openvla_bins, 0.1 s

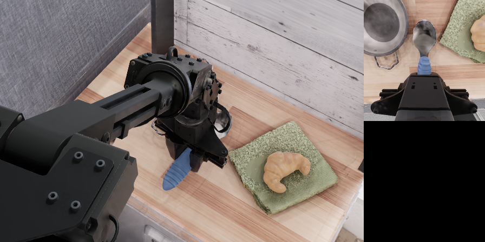R 9 43 632, 0 56 83, 80 49 -33, 22. Camera 599, 0 -55 -83

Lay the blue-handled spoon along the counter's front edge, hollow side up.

128 128 128 128 128 128 66
